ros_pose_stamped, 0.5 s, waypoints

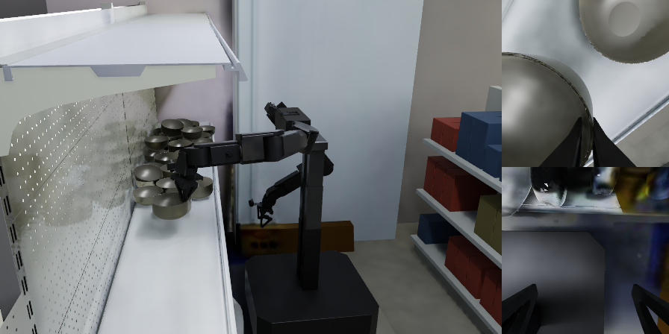R 214 -232 -362, 35 0 -94, 0 -100 1, 99. L 607 495 118, 17 -7 -98, -77 -64 -9, 10. Base. Camera 567 2039 795, -12 -93 -34, -99 13 0
right_pose: {position: {x: 0.2138, y: -0.2315, z: -0.3624}, orientation: {x: 0.984, y: 0.002, z: 0.176, w: 0.003}}
right_gripper: {position: 0.0993}
left_pose: {position: {x: 0.6070, y: 0.4948, z: 0.1178}, orientation: {x: -0.899, y: 0.427, z: -0.094, w: 0.003}}
left_gripper: {position: 0.0096}
base: {forward: 0.0000, left: 0.0000, turn_left: 0.000}

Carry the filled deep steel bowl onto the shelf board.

right_pose: {position: {x: 0.2140, y: -0.2316, z: -0.3622}, orientation: {x: 0.984, y: 0.003, z: 0.176, w: 0.003}}
left_pose: {position: {x: 0.6077, y: 0.4920, z: 0.0815}, orientation: {x: -0.897, y: 0.431, z: -0.101, w: -0.001}}
left_gripper: {position: 0.0000}
base: {forward: 0.0000, left: 0.0000, turn_left: 0.001}
